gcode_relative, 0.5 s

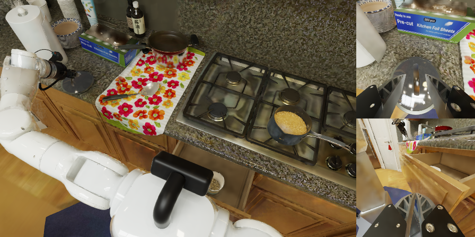R 142 -197 -105, 39 84 -38, 91 -42 0, 0. L 425 748 65, 63 14 -77, 20 -98 -1, 45. Camera -99 -67 886, 51 24 -83, 42 -91 0

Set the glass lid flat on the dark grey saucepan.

T2 G91 G1 X3.1 Y0.7 Z-4.5 A-0.2 B0.0 C0.0 S0.0
